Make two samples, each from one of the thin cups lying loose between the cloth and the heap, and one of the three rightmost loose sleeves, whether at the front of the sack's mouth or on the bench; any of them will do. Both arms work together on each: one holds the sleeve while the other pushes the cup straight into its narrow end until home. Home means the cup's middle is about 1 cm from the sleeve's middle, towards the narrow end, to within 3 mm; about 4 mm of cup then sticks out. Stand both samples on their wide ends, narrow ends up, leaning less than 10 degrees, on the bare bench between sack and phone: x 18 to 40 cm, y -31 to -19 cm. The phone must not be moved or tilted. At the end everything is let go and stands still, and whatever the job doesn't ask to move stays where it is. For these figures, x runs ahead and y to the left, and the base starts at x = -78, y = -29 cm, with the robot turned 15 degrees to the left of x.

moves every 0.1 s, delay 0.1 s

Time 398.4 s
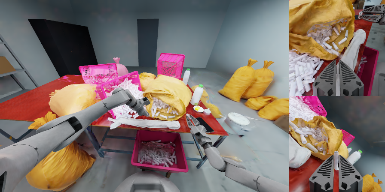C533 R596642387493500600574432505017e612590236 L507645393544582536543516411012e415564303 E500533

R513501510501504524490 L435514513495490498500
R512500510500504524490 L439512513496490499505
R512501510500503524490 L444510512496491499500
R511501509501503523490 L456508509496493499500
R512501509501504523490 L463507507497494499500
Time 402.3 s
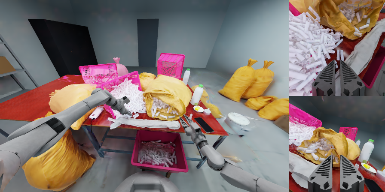C533 R578641386482508598592467520030e613588234 L469653402539584537561506421018e404561296 E500533

R449494499495487481500
R453494503493488481500
R458496505490489482500
R467497508487491484500
R474499511484493485500
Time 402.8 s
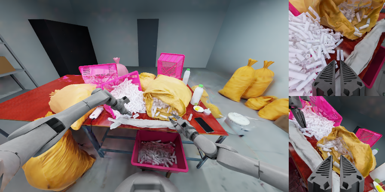C533 R555641386468531590572446544030e620581241 L469653402539584537561506421018e404561296 E500533

R482499515483495487500e494503535
R487497518482497488500e486510543
R489500517481499489496
R489497519481499490500
R489494521482499491500
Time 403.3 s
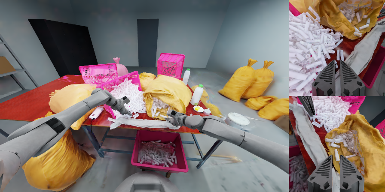C533 R547647389473567569555452568029e616581261 L469652402539584537561506421018e404561296 E500533

R492491525483500490500
R492491526483499490500
R491489528483499490500
R492487529485500490500
R490485528486500491500
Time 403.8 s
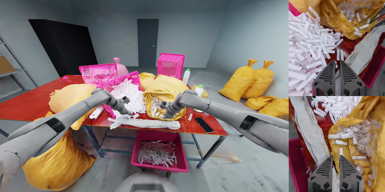C533 R544653394486591539546471584027e600574293 L469652402539584537561506421018e404561296 E500533

R490487523489499493500
R491487521492499495500
R493491514495499497495
R494492511498500498495
R496495506
